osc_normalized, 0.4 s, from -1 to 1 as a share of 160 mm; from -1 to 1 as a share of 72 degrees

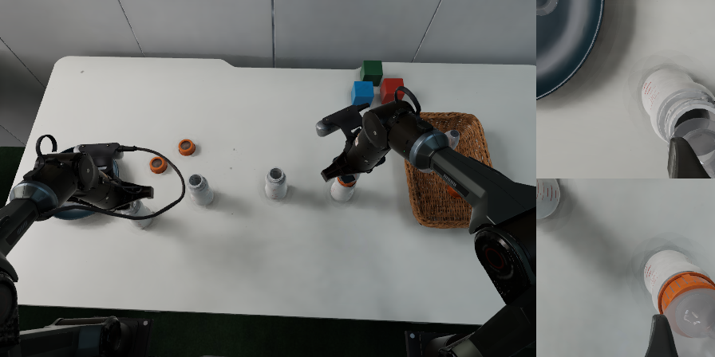R 347 -142 142, 12 8 -99, 50 -86 -1, 43. L 261 330 128, 15 1 -99, 8 -100 0, 22. Camera -4 1 858, 41 4 -91, 4 -100 -2

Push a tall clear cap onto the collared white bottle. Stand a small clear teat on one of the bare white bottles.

[-0.004, -0.004, -0.013, 0.000, 0.000, 0.000, 0.38, 0.002, 0.002, 0.000, 0.000, 0.000, 0.000, 0.67]
